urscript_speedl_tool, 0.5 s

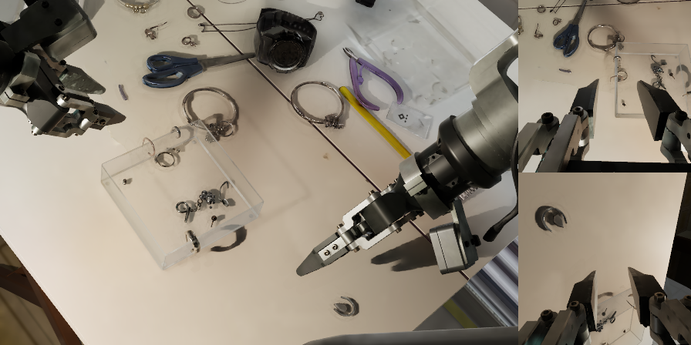R 181 642 330, -56 79 -24, -56 -57 -60, 31. L -30 572 440, 57 70 42, 59 0 -81, 36. Camera 699, 16 82 55, 98 -20 0

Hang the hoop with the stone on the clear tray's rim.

speedl(in_tool([0.050, -0.022, -0.015, 0.36, 0.08, -0.96]), a=5) # right
rq_move(169) # right
speedl(in_tool([0.000, 0.000, 0.000, 0.00, 0.00, 0.00]), a=5) # left
rq_move(151) # left
